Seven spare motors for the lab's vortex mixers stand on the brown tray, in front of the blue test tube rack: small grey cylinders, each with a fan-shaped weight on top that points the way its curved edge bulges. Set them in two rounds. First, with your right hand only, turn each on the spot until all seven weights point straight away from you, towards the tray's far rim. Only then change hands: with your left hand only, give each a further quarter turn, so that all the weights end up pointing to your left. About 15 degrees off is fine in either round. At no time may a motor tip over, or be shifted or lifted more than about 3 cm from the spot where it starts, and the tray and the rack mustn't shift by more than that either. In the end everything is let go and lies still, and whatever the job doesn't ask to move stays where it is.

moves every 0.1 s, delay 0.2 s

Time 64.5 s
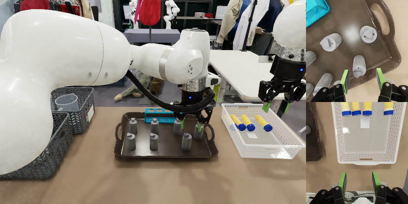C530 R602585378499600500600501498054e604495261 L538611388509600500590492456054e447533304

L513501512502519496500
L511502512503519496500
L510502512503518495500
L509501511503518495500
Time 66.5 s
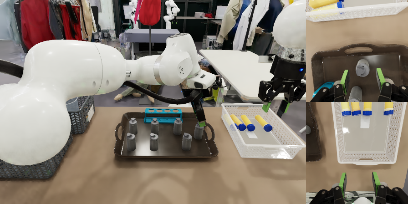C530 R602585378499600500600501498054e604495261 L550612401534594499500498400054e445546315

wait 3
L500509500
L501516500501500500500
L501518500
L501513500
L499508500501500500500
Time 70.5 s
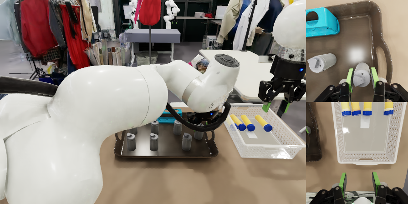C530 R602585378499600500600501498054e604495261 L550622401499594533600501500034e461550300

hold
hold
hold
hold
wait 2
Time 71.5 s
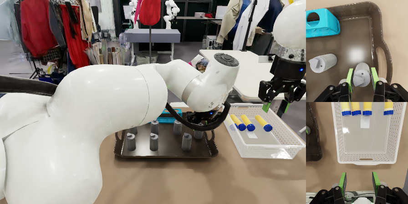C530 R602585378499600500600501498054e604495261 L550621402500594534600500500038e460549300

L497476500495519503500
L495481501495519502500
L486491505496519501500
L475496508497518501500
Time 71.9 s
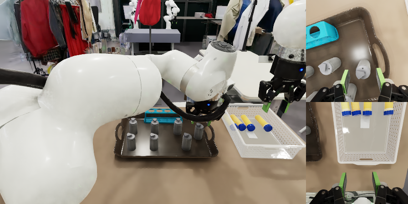C530 R602585378499600500600501498054e604495261 L550613402503596529597504477054e458546301

L471499507497518501500
L476501506497519501500
L488503503498511500500
L490503503498511499500
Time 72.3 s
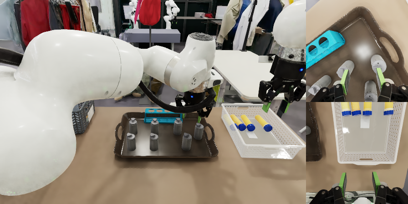C530 R602585378499600500600501498054e604495261 L540611405508597523587504451054e451538303

L489502502498514500500
L488501503498511500500
L490501503499511500500
L496501500499512499500
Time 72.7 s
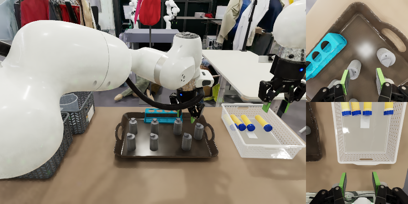C530 R602585378499600500600501498054e604495261 L534612407512597519577503436054e447535305

L493501502499511499500
L493500503499507499500
L497501500499509499500
L496502500499514499500
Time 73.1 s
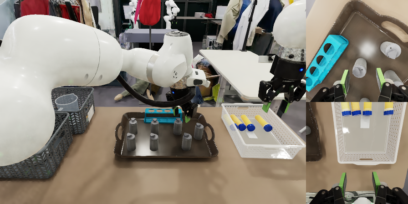C530 R602585378499600500600501498054e604495261 L531612408515598516566502425054e444533307

L494502502499512499500
L495501502499514499500
L499500499499518499500
L499501500499511499500
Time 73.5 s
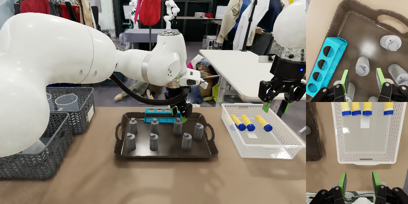C530 R602585378499600500600501498054e604495261 L529612408518598512551501414054e441533308

L499501502
L503501500
L502501500
L500501502
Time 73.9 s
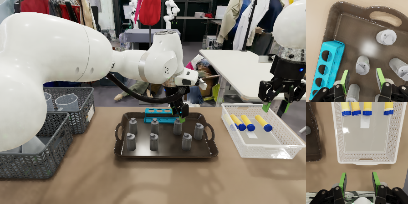C530 R602585378499600500600501498054e604495261 L529612408521597509540500408054e440533309

hold
hold
hold
hold
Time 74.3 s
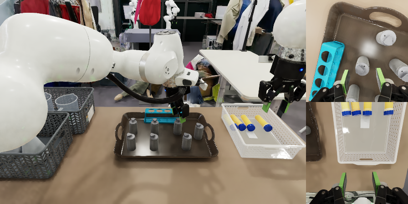C530 R602585378499600500600501498054e604495261 L529612408521597509540500408054e440533309

hold
L500508500
L500515500
L500517500
L500512500
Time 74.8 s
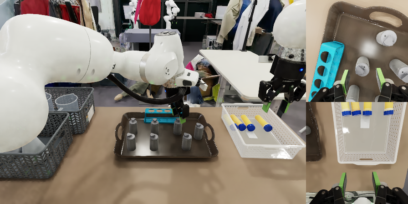C530 R602585378499600500600501498054e604495261 L529614408520597509540500408054e440533310

L500507499
L500507500
L500508500
L499506500
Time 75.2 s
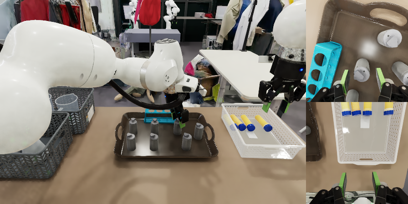C530 R602585378499600500600501498054e604495261 L529619408520597509540500409054e440535310

L499504500500500500460
L500503500500500500460
L500501500500495500460
L500498500500490499460
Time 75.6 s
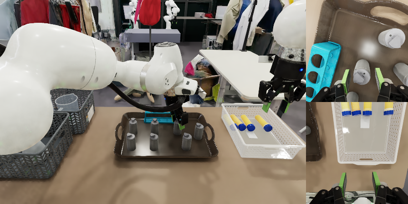C530 R602585378499600500600501498054e604495261 L529621408520597509540500409045e441535311

L500497500500485500466
L499498499500482500466
L499498499501481501466
L499499500501481500490
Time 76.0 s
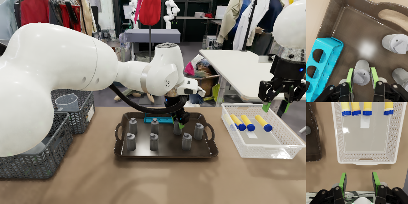C530 R602585378499600500600501498054e604495261 L529621408519597511556499417034e442535310

L498498500501480500490
L498498500500480500490
L499498499500480501490
L499498500500481501490
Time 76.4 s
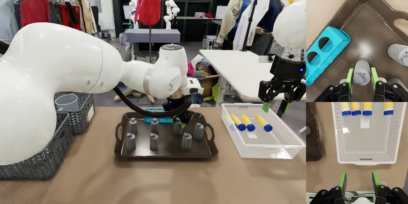C530 R602585378499600500600501498054e604495261 L529622408515597517577499437034e444534307

L499499501501481501490
L499499501501480500490
L499498500500480501490
L499498501500481501490
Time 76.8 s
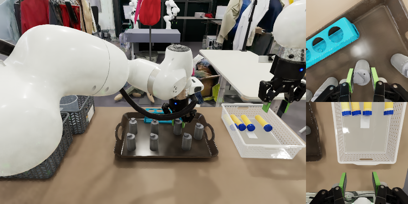C530 R602585378499600500600501498054e604495261 L529622408509597520593499462034e447535305

L499498502500481501490
L500499501501480500490
L499498500500480500490
L499498501500480501490
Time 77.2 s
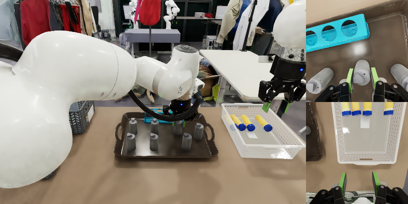C530 R602585378499600500600501498054e604495261 L529622408503598522600499491034e450537304

L499498501500480501490
L501498501501481500490
L501498499500481500490
L499498500500481500490
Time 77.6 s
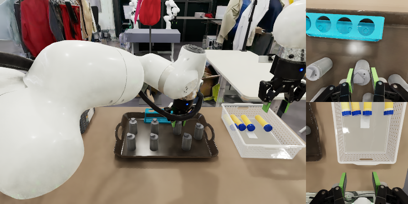C530 R602585378499600500600501498054e604495261 L528622408496597522598500521034e453541304

L500498501500489500490
L501498501
L500498500
L499498500
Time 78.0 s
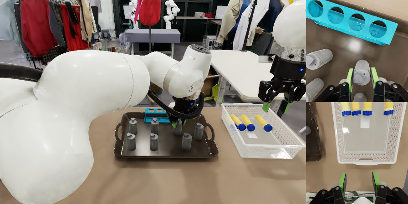C530 R602585378499600500600501498054e604495261 L528622408491597521592500540034e455546304

L500498499
L500498499
L500498499
hold
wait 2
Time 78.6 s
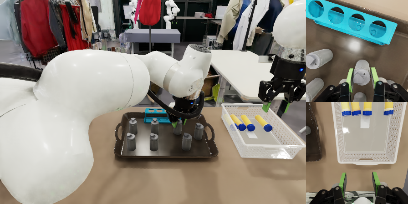C530 R602585378499600500600501498054e604495261 L528621408491597521592499540034e455546304

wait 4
L500500500500500500520
L500501500500500500520
L500491500497508501520
L500482500495516502512
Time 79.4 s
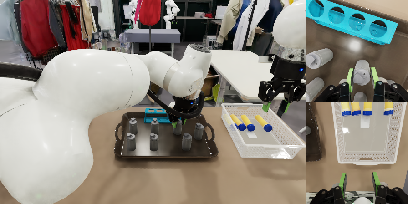C530 R602585378499600500600501498054e604495261 L528621408491597521592500540038e455545304

L497478500493518501500
L495483501493517501500
L483493499494515501500
L471496499495514501500
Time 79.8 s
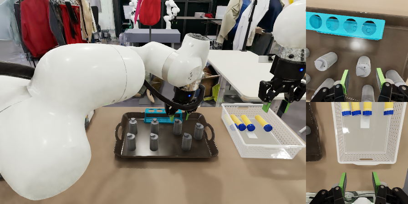C530 R602585378499600500600501498054e604495261 L528614408493599516598504519054e453545306

L466500497496512500500
L470500498497512499500
L477503498497512500500
L481504499497510500500
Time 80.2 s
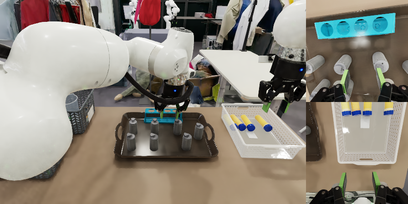C530 R602585378499600500600501498054e604495261 L516612408495599510600505498054e447536306

L488501500498507500500
L491501499498507499500
L492502498497508499500
L491502499497508499500
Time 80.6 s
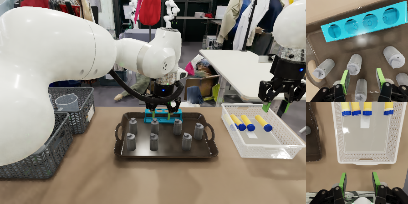C530 R602585378499600500600501498054e604495261 L509612407496600507599505485054e443531305

L492501500498507500500
L494501499498506500500
L493501499497510499500
L492501499496515499500
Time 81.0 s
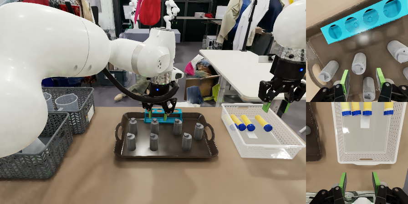C530 R602585378499600500600501498054e604495261 L506613407498600504596503474054e441529306

L494501499497511499500
L499501499498504499500
hold
hold
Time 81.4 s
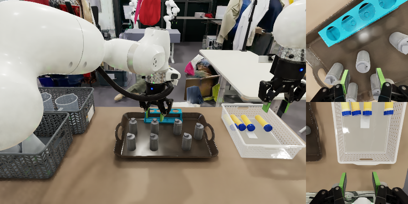C530 R602585378499600500600501498054e604495261 L503613407499600500591501459054e439529307

hold
hold
hold
hold
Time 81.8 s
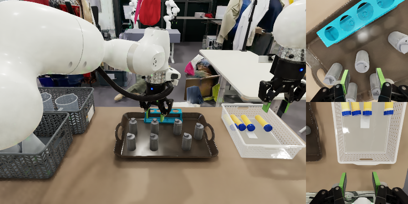C530 R602585378499600500600501498054e604495261 L503613407500600500591500459054e439529307

hold
hold
hold
hold
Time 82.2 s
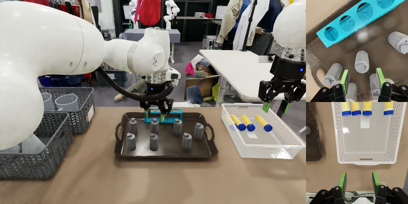C530 R602585378499600500600501498054e604495261 L503613407500600500591500459054e439529307

L500508500
L500514501
L501516501
L501512501
L500508500
L500507501
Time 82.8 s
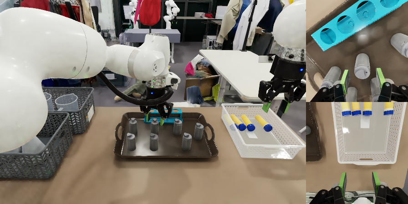C530 R602585378499600500600501498054e604495261 L503618407499600499591500459054e439531308

L501508501
L501505500
L500504500501500500460
L500503500501500500460
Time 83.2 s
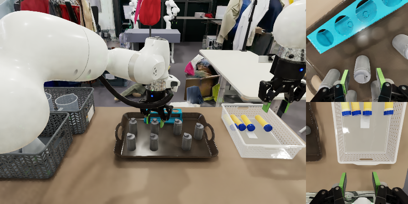C530 R602585378499600500600501498054e604495261 L503621407499600499591500459054e439531308

L500500500500500500460
L500497500500500500460
L500496500500478500466
L500498500500456500466
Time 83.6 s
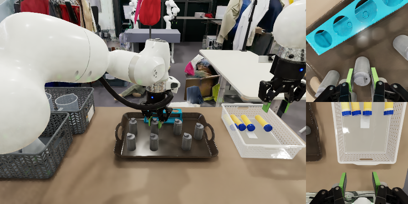C530 R602585378499600500600501498054e604495261 L503622407499600500591501459034e440531308

L501499499500449501466
L502499499500449500490
L501499500501449500490
L500499501501449500490
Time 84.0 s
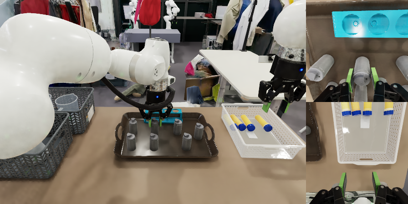C530 R602585378499600500600501498054e604495261 L503621407499600499598501520034e441532308

L500500500500449500490
L501500500500450500490
L500498500500472500490
L501497500500494500490
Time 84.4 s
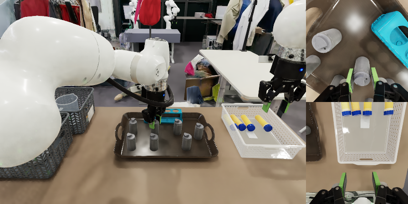C530 R602585378499600500600501498054e604495261 L503622407500600499556501583034e444533306

hold
hold
hold
hold
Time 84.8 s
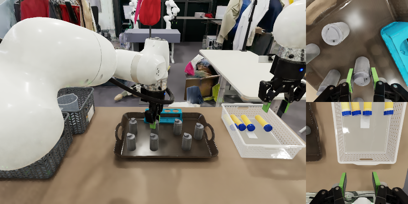C530 R602585378499600500600501498054e604495261 L503621407499600499543501590034e444533306

hold
hold
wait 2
L500501500500500500520
L500501500500500500520
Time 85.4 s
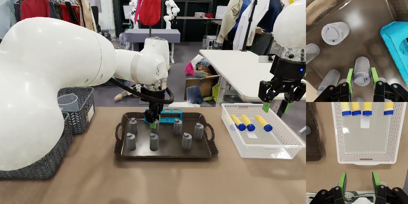C530 R602585378499600500600501498054e604495261 L504621407500600499543501590034e445533306

L500491500500509500520
L500481500501517500512
L497477499500519500500
L494481499500519500500
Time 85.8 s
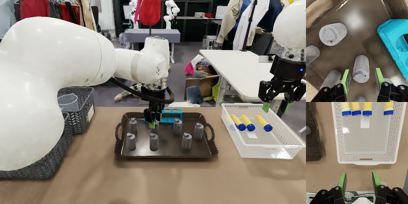C530 R602585378499600500600501498054e604495261 L504619407500600499551501586052e444533306

L481491500500518500500
L469496500500516500500
L469499499500512500500
L475500499500512499500
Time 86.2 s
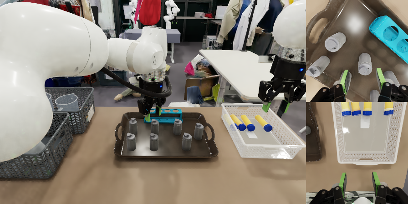C530 R602585378499600500600501498054e604495261 L499612407499600499573501569054e441529305

L482502498501513500500
L482503499501511500500
L487501499500507500500
L491501499500508500500
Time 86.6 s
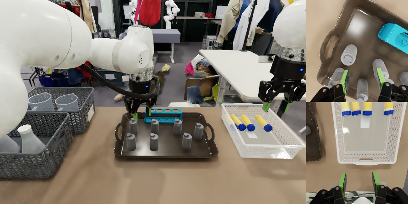C530 R602585378499600500600501498054e604495261 L489612407500600500584500554054e436523303

L491501500500509500500
L491501499500508500500
L492501499500507500500
L494502499501507500500
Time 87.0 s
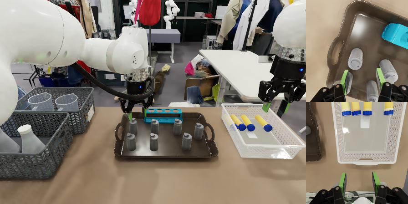C530 R602585378499600500600501498054e604495261 L484612407500600499590501544054e433521302

L494502499501512500500
L493502499501516500500
L495501499500511499500
L498501500500504499500
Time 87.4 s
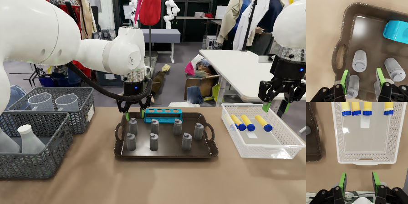C530 R602585378499600500600501498054e604495261 L482613407499600500596501530054e432520302

hold
hold
hold
hold
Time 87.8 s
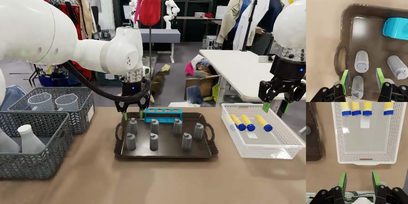C530 R602585378499600500600501498054e604495261 L481613407500600500597500523054e431519302

hold
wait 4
L499507500
L499514500
L500517500
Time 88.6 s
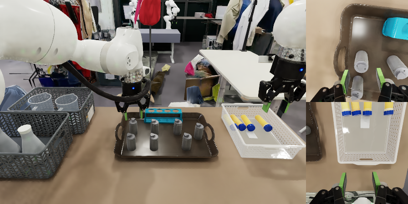C530 R602585378499600500600501498054e604495261 L481613407500600500597500523054e431519302

L501513501
L501508501
L500507501500500501500
L500509501
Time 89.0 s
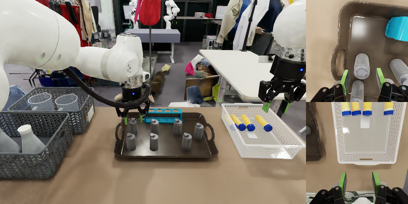C530 R602585378499600500600501498054e604495261 L480619407500600500597500523054e431520303

L501507501
L501504501500500500460
L501503501500500500460
L500501501500500500460
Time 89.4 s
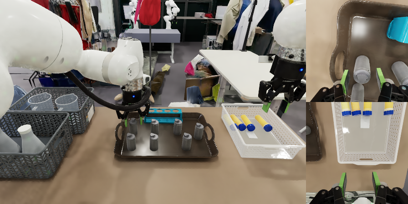C530 R602585378499600500600501498054e604495261 L480621407499600500597501523052e432521303

L501499501500500500460
L500498500500477500466
L500498500500455500466
L501499500500449500466
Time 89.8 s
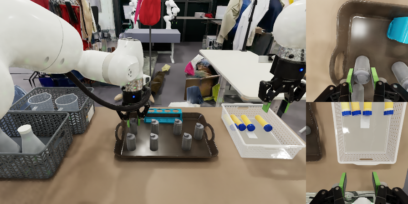C530 R602585378499600500600501498054e604495261 L480621407499600500595501530034e432521303

L503500500500449500490
L501500501500448500490
L500499501500448500490
L501499500499449500490
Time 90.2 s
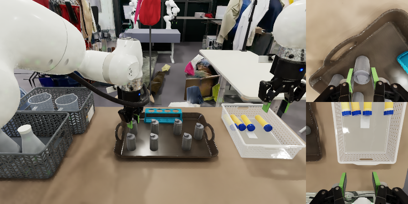C530 R602585378499600500600501498054e604495261 L480621407500600500548500587034e434521302

L501499500499449501490
L502499501500471501490
L502499501500494501490
hold
